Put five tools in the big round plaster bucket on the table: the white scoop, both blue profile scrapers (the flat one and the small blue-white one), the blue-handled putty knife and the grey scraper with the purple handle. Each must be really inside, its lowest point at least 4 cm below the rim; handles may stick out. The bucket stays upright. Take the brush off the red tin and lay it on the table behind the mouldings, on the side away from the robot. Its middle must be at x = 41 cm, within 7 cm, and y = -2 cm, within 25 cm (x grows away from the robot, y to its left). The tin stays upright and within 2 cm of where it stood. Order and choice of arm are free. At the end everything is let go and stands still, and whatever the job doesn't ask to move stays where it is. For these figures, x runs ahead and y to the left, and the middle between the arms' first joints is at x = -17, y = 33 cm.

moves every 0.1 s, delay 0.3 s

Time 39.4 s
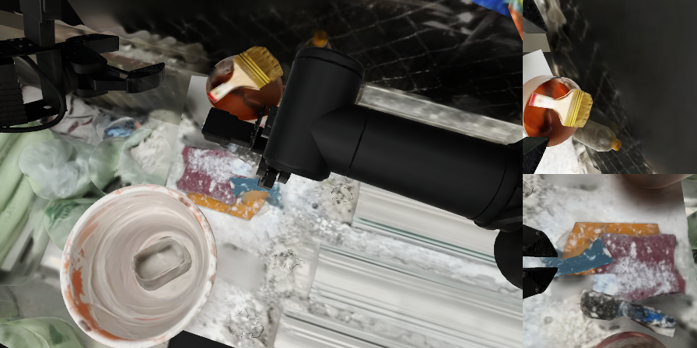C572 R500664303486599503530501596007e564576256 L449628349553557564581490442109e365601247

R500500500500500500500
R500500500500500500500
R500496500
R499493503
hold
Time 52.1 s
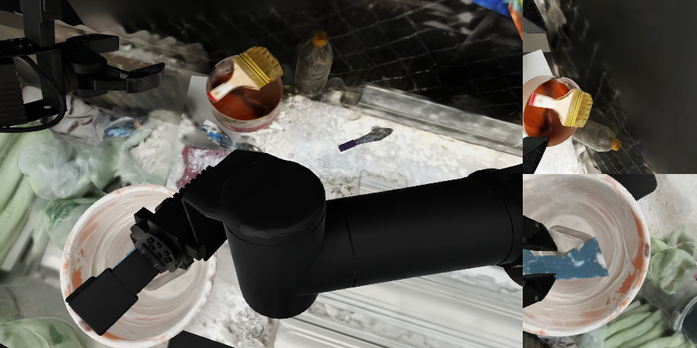C572 R451639263455589493434472570028e564575256 L449628349553557564581490442109e365601247

R494531496
R493534498
R495531496
R496523497
R496518498
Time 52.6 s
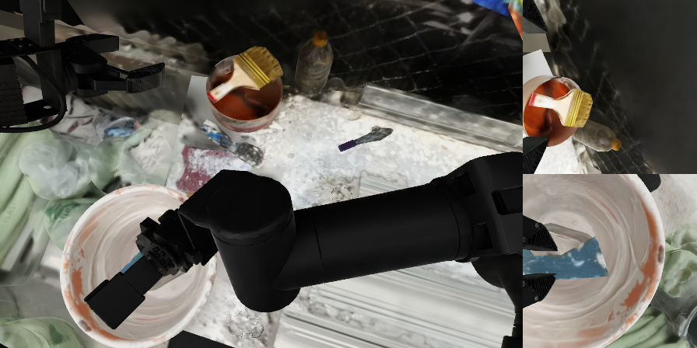C572 R448654263455589493434471569028e561582257 L449628349553557564581490442109e365601247

R498511498500499500514
R499504498500499500514
R499500500500500500512
R499500500500500500505
hold
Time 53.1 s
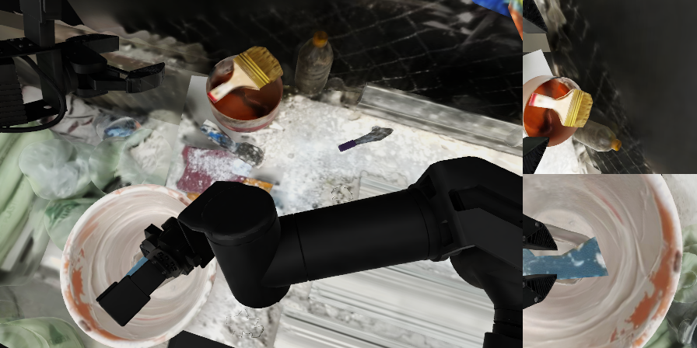C572 R446663262455589493433472569030e558587258 L449628349553557564581490442109e365601247

hold
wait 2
R504482501
R508464502
R509453505e512482497
R509452504e512482496
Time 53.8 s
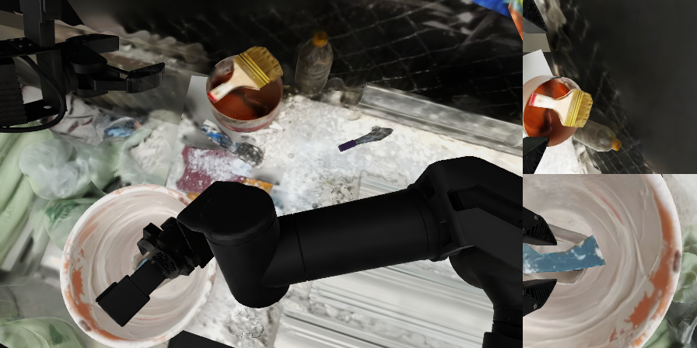C572 R446663262455589493433472569041e558587258 L449628349553557564581490442109e365601247

R509452504500500500495
R509452506501500500495
R511453509502501501495
R513454511
R508472508
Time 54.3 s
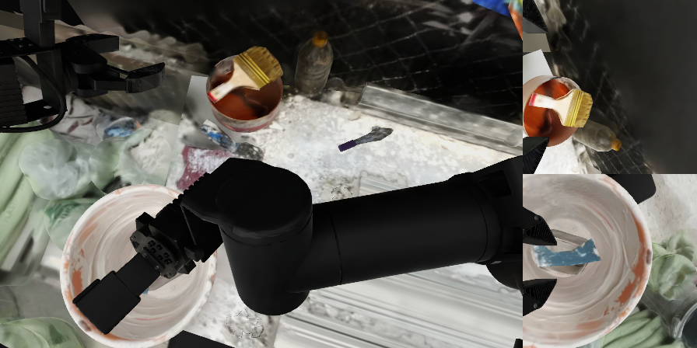C572 R451641262456589491433474569039e564578256 L449628349553557564581490442109e365601247

R502490505
hold
hold
R501501502e500500500
R501504508498501500500e500501500
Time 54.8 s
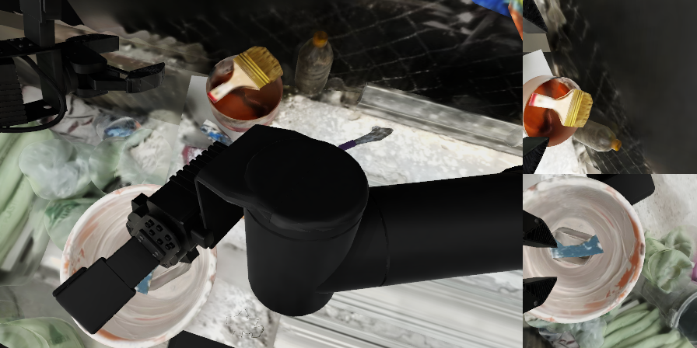C572 R454627265455589493433472569036e567571254 L449628349553557564581490442109e365601247

R502509518496503500500e499503501
R505514528494505499500e499505501
R509520536493505499500e500507501
R514526544493506499500e500509501
R522532551493508499500e501510501
R530537555494509498500e501511501
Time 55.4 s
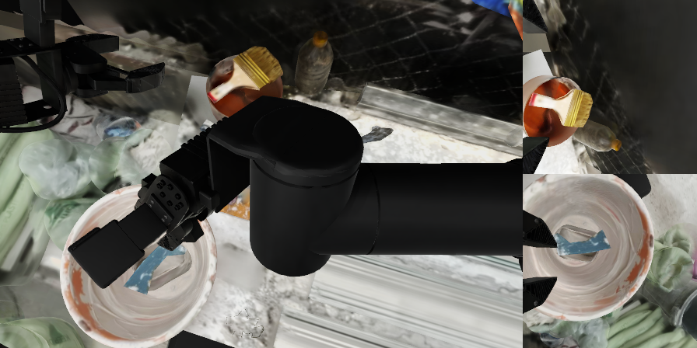C572 R455630271455589490436476572036e567572254 L449628349553557564581490442109e365601247

R541542558495509497500e501512501
R551546559496509496500e501513501
R562548558496510495500e501513501
R572548553497510493500e501513500
R579545547499508492500e502513500
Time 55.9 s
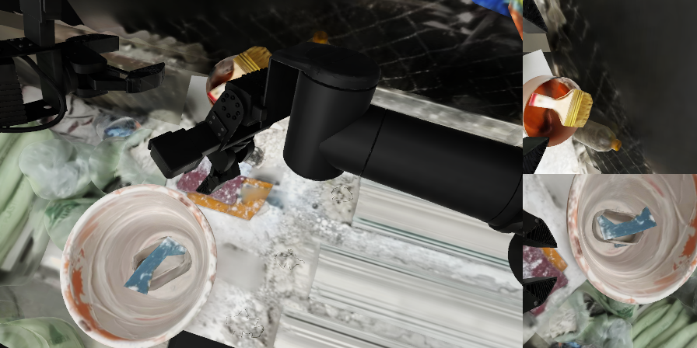C572 R470647299455588486445485582036e568577255 L449628349553557564581490442109e365601247

R584541541500507491500e502512500
R588536534501506490500e502512499
R587530527501505489500e502511499
R583524519501504490500e502510499
R577518514501503490500e502509499
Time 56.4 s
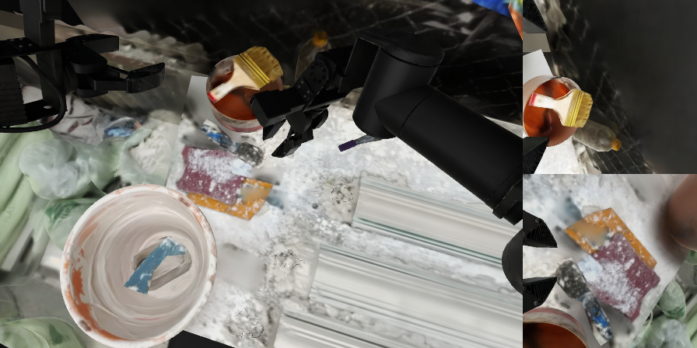C572 R507669322464593489455493589036e568583255 L449628349553557564581490442109e365601247

R567512509501502490500e502507499
R554507506501502492500e502505499
R539504502501501494500e502503499
R524502501500501496500e502502499
R510501500e500501500
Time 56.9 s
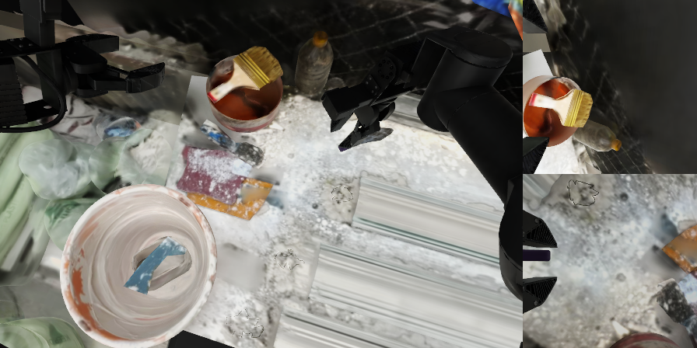C572 R544678330480598492459499591036e569588254 L449628349553557564581490442109e365601247

R502500501
hold
hold
hold
hold
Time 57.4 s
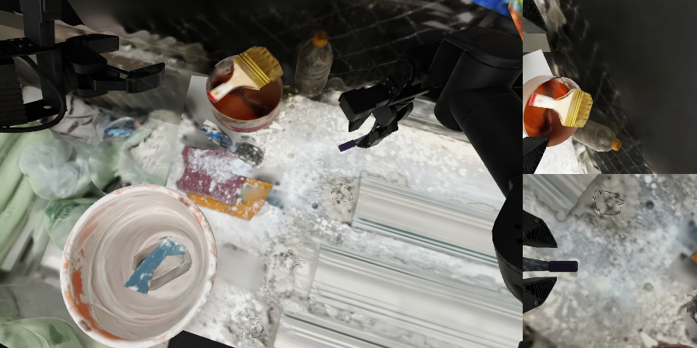C572 R553678331484598493460500592036e569589254 L449628349553557564581490442109e365601247

R499515499503499501500
R499530499505499502500
R502531495503500502500
R501526496
R501523498
R500517499
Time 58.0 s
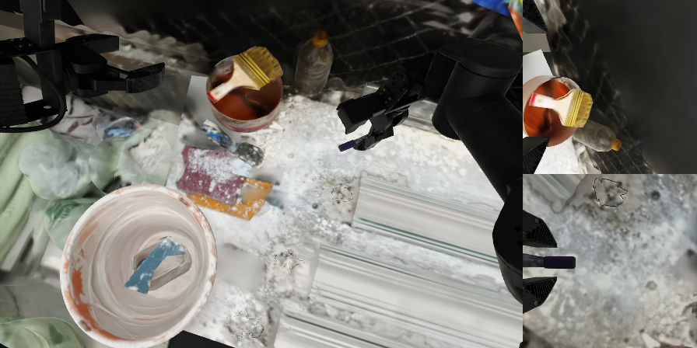C572 R552685331482598498459495591036e570591254 L449628349553557564581490442109e365601247

R500509499
R500502501500500500465
R500501501500500500465
R499501500500500500474
R499501499500500500484
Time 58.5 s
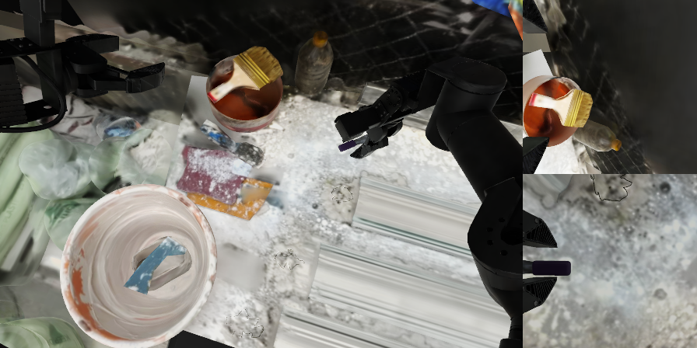C572 R553693330482598498460495591032e568597254 L449628349553557564581490442109e365601247

R499501499500500500484
R500501499500500500484
R500485499
R500470499
R498454501
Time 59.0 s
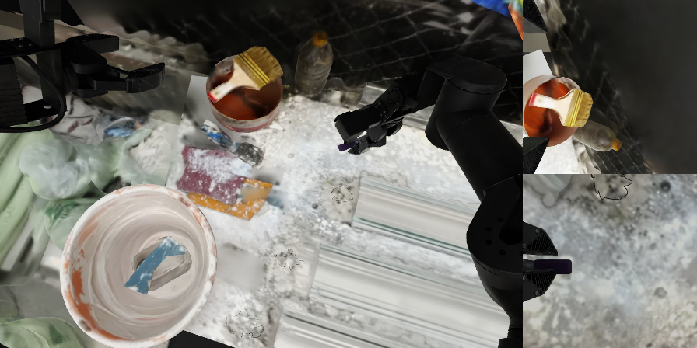C572 R552692331482598498460494591018e569596253 L449628349553557564581490442109e365601247

R496449500
R488451493e521463488
R483455489e520464486
R485471492
R495486499
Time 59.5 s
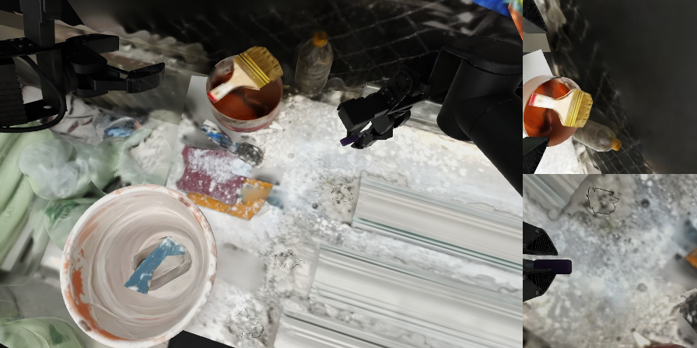C572 R550677328482598497460496591018e575583251 L449628349553557564581490442109e365601247

R502497501
R501498502
R501498502
R501498502
R501498501
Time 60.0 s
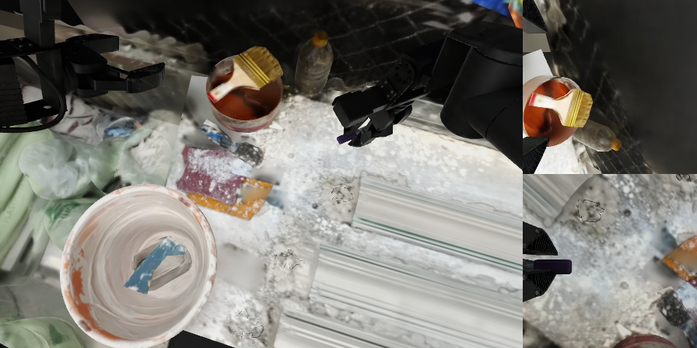C572 R546668326482598498459495591018e580575248 L449628349553557564581490442109e365601247

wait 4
R492499500500499501490e498500501
R471494500501499504490e496498502
R442486498501497508490e493496504
R415477491502495511490e490493505
R396468482502494514490e488490505
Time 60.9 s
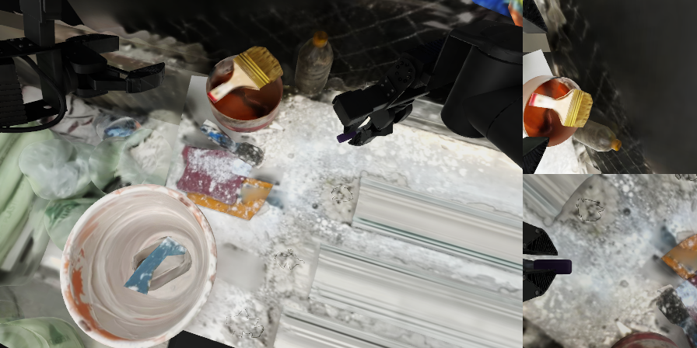C572 R544667326481598498460494591018e579575248 L449628349553557564581490442109e365601247

R385460468501492514490e486488505
R383455454501491513490e484487506
R386451438500489513490e484486505
R399452424500488510490e484486504
R415455416501487507490e484486503
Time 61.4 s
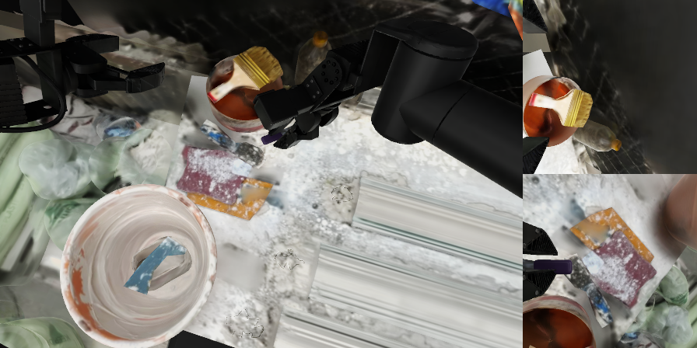C572 R498653318461592498456483588018e574571251 L449628349553557564581490442109e365601247

R432461411501486505490e485486503
R450468414502487503490e486487502
R467476422503489501490e488489501
R480483434504490500490e490491501
R489490451503492499490e492493501
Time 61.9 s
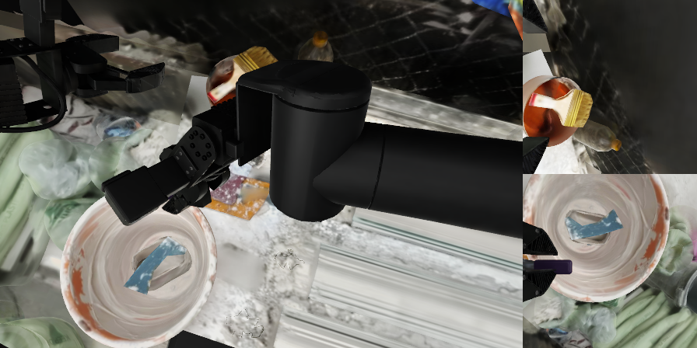C572 R455632280449586490443475578018e567564252 L449628349553557564581490442109e365601247

R495494471502495499490e494496501
R498497489e498499500
R499499497
hold
hold
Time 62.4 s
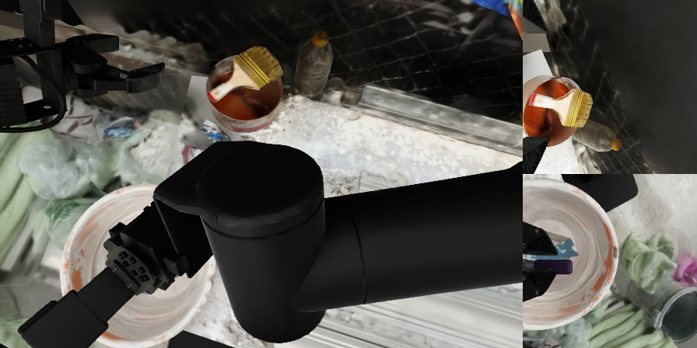C572 R447626255451586488434473570018e563561253 L449628349553557564581490442109e365601247

hold
R495515498
R491529497
R493534495
R493534496
R491536496
R492534495
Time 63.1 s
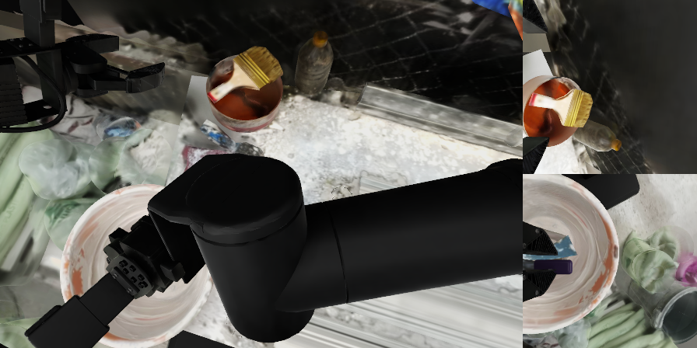C572 R445632255451586488434472569018e561564255 L449628349553557564581490442109e365601247

R492533495
R491535497
R492533496
R494526496e493523504
R495520497e495522503
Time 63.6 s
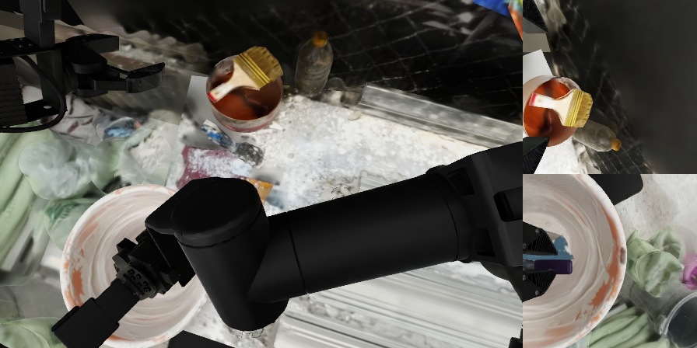C572 R441649254451586488434472569018e555572258 L449628349553557564581490442109e365601247

R497512497499500500517
R499504498499500500517
R500500500500500500515
R500500500500500500506
hold
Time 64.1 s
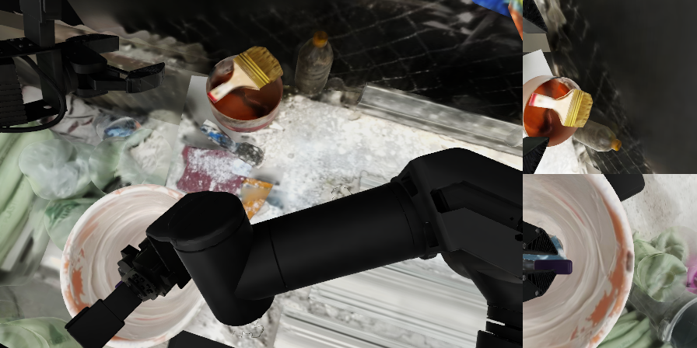C572 R438659252451587488433473569018e552580259 L449628349553557564581490442109e365601247

hold
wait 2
R505482502
R510463503
R512451507501500501525
R512451506501500501525
